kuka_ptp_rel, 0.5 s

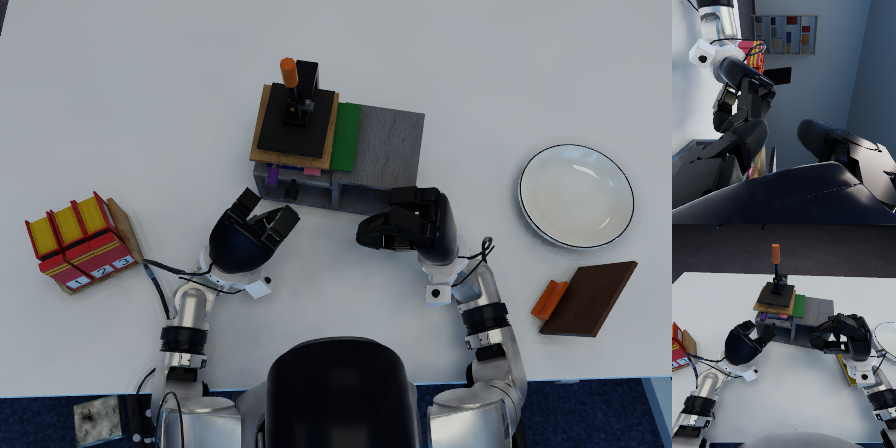R joints -15 -27 11 5 -24 -60 -31, 247 -41 182, 10 100 -1, 0 1 100, 24, tips -13 68 129, -13 100 126, -49 43 59. L joints -10 21 -8 2 90 -29 60, 316 64 93, 77 -57 -29, -13 -59 80, 0, tips 3 79 121, 5 85 127, 46 40 57. Camera 1 0 849, 36 -1 -93, -2 -100 0

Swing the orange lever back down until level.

R: PTP_REL {A1 12.97, A2 -10.50, A3 -5.52, A4 -7.20, A5 8.07, A6 -6.60, A7 -0.49}
R: GRIP(59.7)
R: SET_thumb({thumb_x -2.1, thumb_y -14.1, thumb_z 2.1})
R: SET_index({index_x -3.1, index_y 11.4, index_z 2.1})
L: PTP_REL {A1 -0.57, A2 0.46, A3 5.80, A4 -6.16, A5 -27.06, A6 -5.64, A7 -23.89}
